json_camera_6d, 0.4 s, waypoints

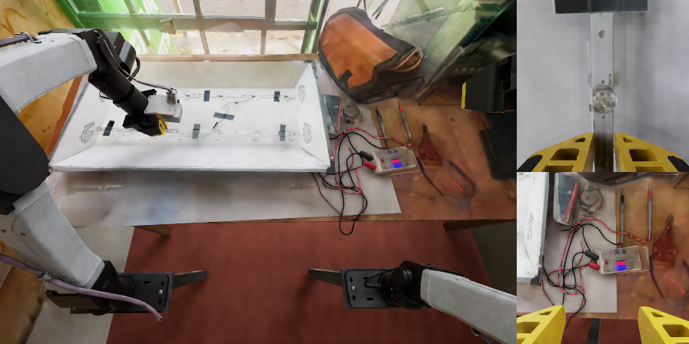R 336 -109 318, -3 -8 100, 100 -3 2, 47. L -261 -119 593, 26 40 88, -3 91 -41, 12. Camera 563, 0 -39 -92
{"right": {"position": [0.336, -0.109, 0.318], "rotation": [-0.023, -0.996, -0.082, 0.999, -0.025, 0.025], "gripper": 0.047}, "left": {"position": [-0.261, -0.119, 0.593], "rotation": [0.965, -0.082, -0.249, -0.027, 0.913, -0.406], "gripper": 0.012}}

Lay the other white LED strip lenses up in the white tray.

{"right": {"position": [0.335, -0.109, 0.318], "rotation": [-0.023, -0.996, -0.081, 0.999, -0.025, 0.024], "gripper": 0.048}, "left": {"position": [-0.261, -0.119, 0.595], "rotation": [0.965, -0.093, -0.245, -0.016, 0.912, -0.410], "gripper": 0.000}}
